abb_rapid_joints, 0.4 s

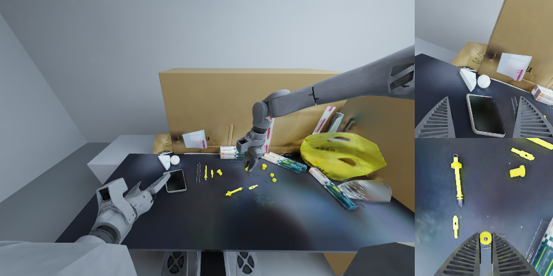R joints 48 -44 -136 -108 30 -28 55, 344 -203 78, 2 1 -100, 94 35 2, 20. L joints 142 -17 -9 -166 -18 32 -12, 208 245 152, 92 -4 -39, 11 -93 34, 119. Base. Camera -116 23 578, 83 0 -55, 0 -100 1
T_ROB_R: MoveAbsJ [47.6,-44.3,-135.6,-108.4,29.5,-27.7,55.2], vmax, fine, tool0;
T_ROB_R: g_MoveTo 20.0;
T_ROB_L: MoveAbsJ [141.6,-17.5,-8.6,-166.2,-17.6,31.5,-12.2], vmax, fine, tool0;
T_ROB_L: g_MoveTo 119.0;
Set_base [0.0,0.0,0.0];

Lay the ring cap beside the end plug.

T_ROB_R: MoveAbsJ [38.9,-30.6,-126.1,-99.5,34.5,-34.6,55.4], vmax, fine, tool0;
T_ROB_R: g_MoveTo 12.0;
T_ROB_L: g_MoveTo 118.9;
Set_base [0.0,-0.1,0.0];
